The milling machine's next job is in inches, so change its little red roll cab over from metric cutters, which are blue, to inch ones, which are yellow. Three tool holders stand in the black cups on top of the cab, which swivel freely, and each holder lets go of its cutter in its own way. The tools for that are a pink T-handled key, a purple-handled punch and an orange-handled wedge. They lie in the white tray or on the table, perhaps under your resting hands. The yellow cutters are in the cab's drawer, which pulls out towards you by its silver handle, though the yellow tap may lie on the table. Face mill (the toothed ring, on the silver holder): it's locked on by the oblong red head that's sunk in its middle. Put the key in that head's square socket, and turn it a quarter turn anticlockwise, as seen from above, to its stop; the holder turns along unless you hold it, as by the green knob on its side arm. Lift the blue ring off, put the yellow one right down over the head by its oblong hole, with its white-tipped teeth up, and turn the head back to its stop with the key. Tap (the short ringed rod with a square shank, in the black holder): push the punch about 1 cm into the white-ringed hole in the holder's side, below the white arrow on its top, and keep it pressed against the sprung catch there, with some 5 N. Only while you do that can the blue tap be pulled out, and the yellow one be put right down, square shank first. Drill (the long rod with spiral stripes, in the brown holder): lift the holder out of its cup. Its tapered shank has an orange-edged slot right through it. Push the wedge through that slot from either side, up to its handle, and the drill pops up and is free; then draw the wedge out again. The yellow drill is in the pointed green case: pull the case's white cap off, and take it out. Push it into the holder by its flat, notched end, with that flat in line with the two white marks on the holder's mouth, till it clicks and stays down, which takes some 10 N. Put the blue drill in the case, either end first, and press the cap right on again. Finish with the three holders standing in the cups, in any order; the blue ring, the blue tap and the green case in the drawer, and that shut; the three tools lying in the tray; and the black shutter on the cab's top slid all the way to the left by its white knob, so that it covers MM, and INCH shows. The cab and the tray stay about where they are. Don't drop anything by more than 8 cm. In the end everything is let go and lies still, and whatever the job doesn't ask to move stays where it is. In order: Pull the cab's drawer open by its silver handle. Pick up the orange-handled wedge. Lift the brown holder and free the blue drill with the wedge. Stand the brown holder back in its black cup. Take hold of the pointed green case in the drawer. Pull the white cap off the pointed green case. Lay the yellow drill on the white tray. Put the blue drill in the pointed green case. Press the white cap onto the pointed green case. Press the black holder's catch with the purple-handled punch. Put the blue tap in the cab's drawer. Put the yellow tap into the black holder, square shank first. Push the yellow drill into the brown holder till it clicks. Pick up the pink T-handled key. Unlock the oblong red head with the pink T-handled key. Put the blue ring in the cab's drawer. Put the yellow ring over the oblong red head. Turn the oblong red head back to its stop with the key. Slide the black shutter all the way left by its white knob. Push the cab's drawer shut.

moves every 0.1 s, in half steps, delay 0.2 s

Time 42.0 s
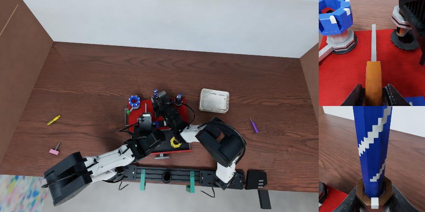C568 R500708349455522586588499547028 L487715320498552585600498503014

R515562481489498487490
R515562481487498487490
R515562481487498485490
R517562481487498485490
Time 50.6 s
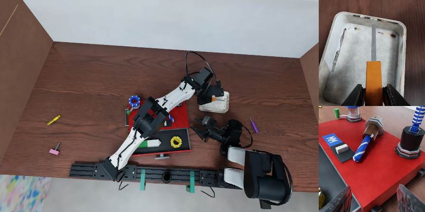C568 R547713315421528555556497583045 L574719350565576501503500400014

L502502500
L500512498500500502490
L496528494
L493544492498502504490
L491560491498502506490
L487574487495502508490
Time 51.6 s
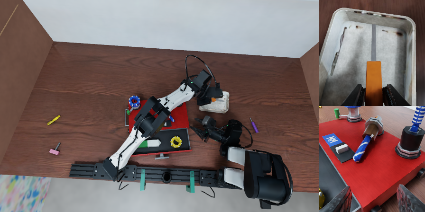C568 R547713315421528555556497583045 L575725352567574503502503400014

L489530487494500506490
L489528487494500506490
L489530487494500506490
L489528487494500506490
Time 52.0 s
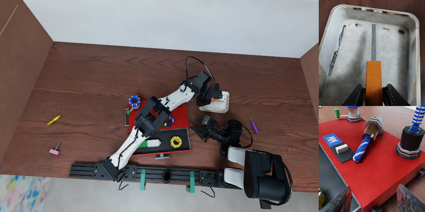C568 R547713315421528555556497583045 L575726352567574503502503400014

L489524489496500504490
L493514492
L498504496500500502514
L502496500500500500509
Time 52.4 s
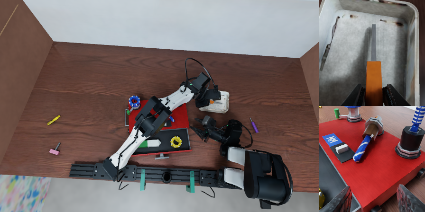C568 R547713315421528555556497583045 L574730350565576501502500400014

L502496502502500500506
L502496502
L502496502
L500496502
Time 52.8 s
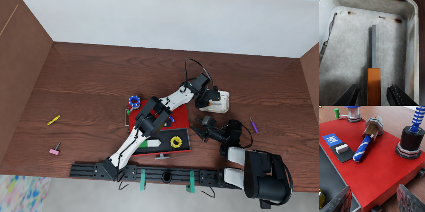C568 R547713315421528555556497583045 L574730350565576501502500400023

L500496502
L502482506502500498500
L507468508504500496500
L511442509508500493500
L513416511509500491500
L511392511511498491500
L511372511513498491500
L492362505518498497500
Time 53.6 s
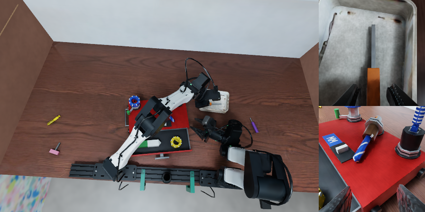C568 R547713315421528555556497583045 L573729350564577501502500400023

L478356497522500503500
L461366487525504508500
L450382477527508512500
L448404471527510514500
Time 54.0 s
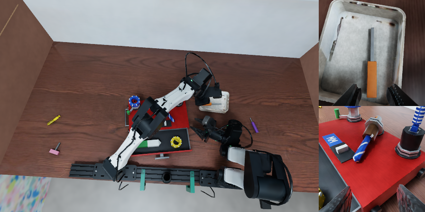C568 R547713315421528555556497583045 L569716348559580504502503400023

L432416464528512524525
L419418461528514530525
L418420467530516532513
L420418475532518530500
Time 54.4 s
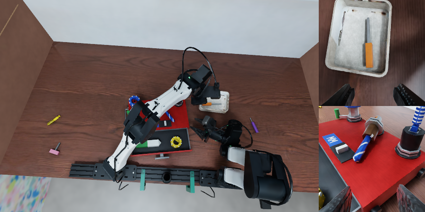C568 R547713315421528555556497583045 L558706343548587508496511401047

L441434482528516522500
L437444482526518526500
L428450477524520532500
L422452475524522536500
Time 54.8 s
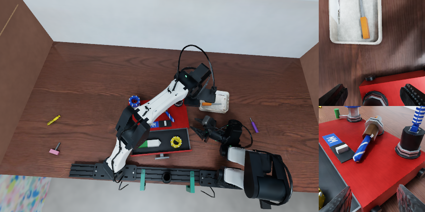C568 R547713315421528555556497583045 L547697340535593514485520403048

L422448479526524536500
L425456483525526538500
L425468487523526541500
L431480490521528541500
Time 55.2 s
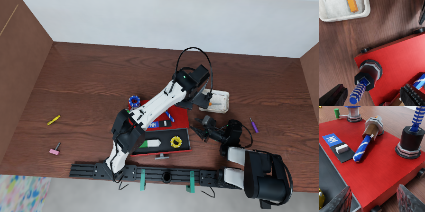C568 R547713315421528555556497583045 L535693336517597518469523408048

L431484492521528541500
L435488494519528541500
L440490498519530539500
L444502502517530541500
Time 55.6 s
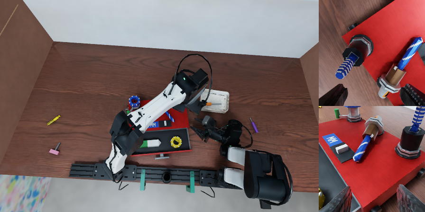C568 R547713315421528555556497583045 L525695335498597523452519414048

L448512503515530541500
L448520507513530543500
L450526509511530545500
L452528509509530542500
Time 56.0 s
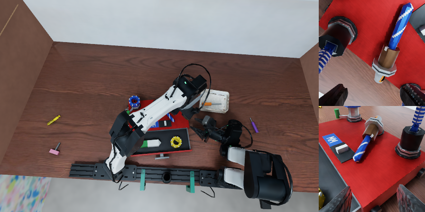C568 R547713315421528555556497583045 L518699335481594528437510423048

L458530509506526538500
L468524506504520530500
L480522503501516522500
L488524501501512516500
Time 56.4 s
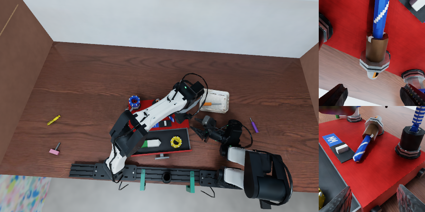C568 R547713315421528555556497583045 L512704336469589533427500432048

L490528499501508512500
L492526497499506510500
L492522497499506510500
L494518496501504508500
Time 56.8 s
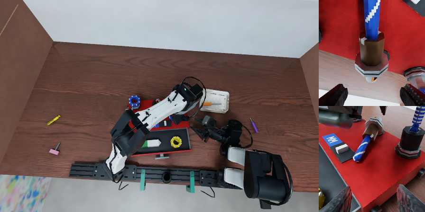C568 R547713315421528555556497583045 L511708337467588534424497435048

L496518498502504506500
L500518500
L500514500
L498510498
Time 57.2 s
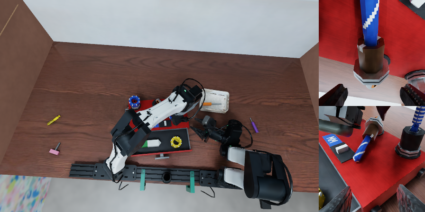C568 R547713315421528555556497583045 L511710337467588535423496436048

L498508498
L498506498
L498506496
L498506496
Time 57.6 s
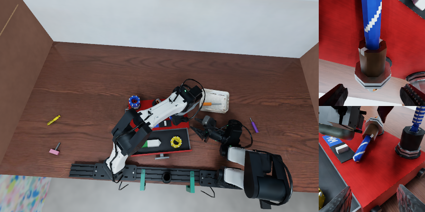C568 R547713315421528555556497583045 L511711337466588535423496436048

L498504496
L498502498
L498500500
hold
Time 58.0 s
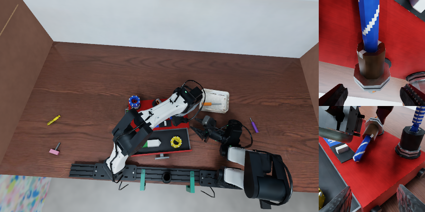C568 R547713315421528555556497583045 L511711337465587536423495437048

hold
hold
R493494492504492500500 L498512498
R483488485508486497500 L496522496
R474480472514476493500 L496532496
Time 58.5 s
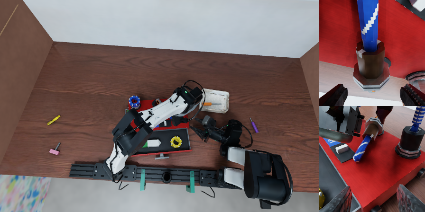C568 R547713315421528554556498583045 L511712337465587536423495437048

R467474462519468489500 L498538498500500502500
R465470458525462486500 L500536500
R467468462529460488500 L500532500
R472472470529464490500 L500522502
